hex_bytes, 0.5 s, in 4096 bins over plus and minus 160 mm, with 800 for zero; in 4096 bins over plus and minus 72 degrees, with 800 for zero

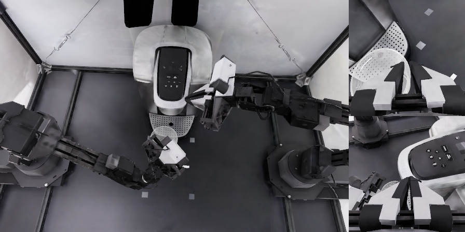R 54 548 313, -85 47 25, 28 0 96, 0. L 14 765 254, 46 56 68, 66 30 -69, 9. Camera 878, 2 90 44, 100 -2 0

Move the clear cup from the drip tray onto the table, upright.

66E7247FD8459597F4FFF40546F5918BB7B2770E72
